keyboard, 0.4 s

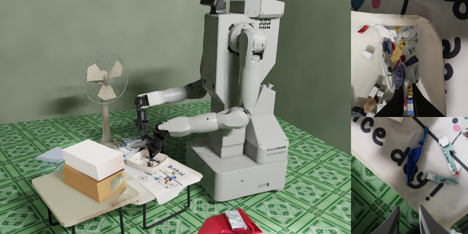R -212 844 1992, 7 94 -32, -98 12 13, 23. L -144 912 1800, -32 92 21, 55 0 84, 11. Camera 940, 0 34 94, 100 0 0

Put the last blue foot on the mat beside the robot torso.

L> d1 f6 s3
